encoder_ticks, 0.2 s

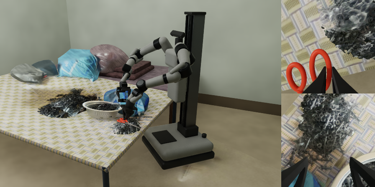R joints -52 40 -64 -109 32 41 -30, 438 11 165, 13 54 -83, 98 -19 3, 63. L joints -50 58 -59 -97 10 37 -40, 505 262 129, 30 -12 -95, -91 -32 -24, 8. Camera 930 1693 850, -33 -88 -34, -94 35 0
1453,2507,1320,813,2411,2518,1705,63,1483,2704,1376,939,2163,2465,1592,8

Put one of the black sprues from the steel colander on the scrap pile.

1434,2578,1328,783,2421,2486,1667,64,1499,2590,1422,1034,2166,2530,1590,0
